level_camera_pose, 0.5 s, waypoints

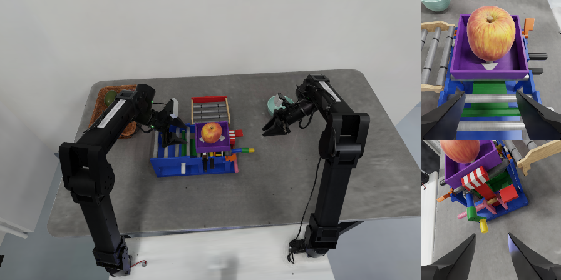R 192 716 528, -75 63 -18, 15 44 89, 40. L -104 694 502, 71 71 4, 6 -1 -100, 61. Camera 865, -1 82 57, 100 1 0
R548679382425563482515544589040 L474673376571571504506499400061

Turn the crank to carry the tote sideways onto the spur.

R549684378418553481501535594040 L474673376571570504506499400060
